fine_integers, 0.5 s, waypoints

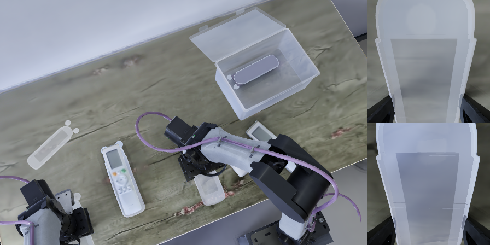R 249 -88 15, -4 -1 -100, 0 -100 1, 62. L 213 288 16, -10 0 -100, 1 -100 0, 59. Camera 72 38 1047, 29 -12 -95, -37 -93 0
24942,-8782,1457,31303,49,-660,6228,21282,28811,1615,31338,98,-1493,5926

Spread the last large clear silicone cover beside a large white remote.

25558,-8730,1917,31314,-71,-243,6000,23390,29112,2170,31455,200,-118,5391
